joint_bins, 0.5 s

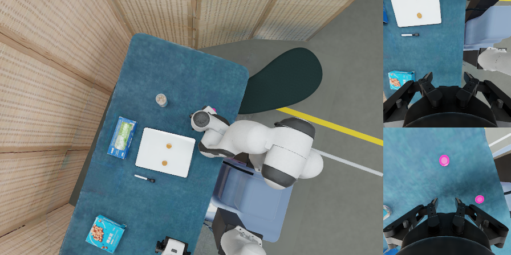R joints -1 5 -5 -158 2 162 64, 385 -299 55, 0 0 -100, -89 46 0, 48. L joints 0 -40 1 -154 0 112 45, 322 252 300, -3 -1 -100, -100 -1 3, 85. Camera 395 -194 1417, 2 -6 -100, -95 -32 0

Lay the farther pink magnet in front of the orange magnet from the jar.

108 124 113 120 129 132 91 143 128 128 128 128 128 128 128 255
